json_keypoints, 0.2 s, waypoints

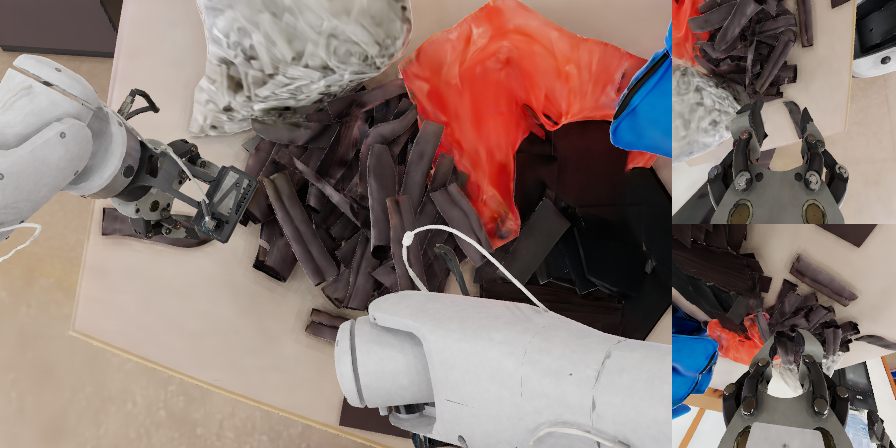R 375 -69 163, 28 -13 -95, -21 96 -19, 24. L 463 175 213, -1 -45 -89, -92 36 -17, 47. Camera 233 10 1123, 24 2 -97, 9 -100 0
{"right": {"points": [341.7, -53.6, 276.8, 379.9, -90.5, 167.0, 370.6, -48.0, 158.4]}, "left": {"points": [464.1, 229.2, 320.4, 432.4, 187.0, 207.6, 493.4, 162.8, 219.2]}}

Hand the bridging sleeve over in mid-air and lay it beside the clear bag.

{"right": {"points": [332.5, -41.5, 279.6, 381.7, -67.3, 172.8, 372.7, -50.5, 166.5]}, "left": {"points": [458.0, 179.6, 338.0, 424.9, 140.6, 224.5, 481.9, 108.7, 238.4]}}
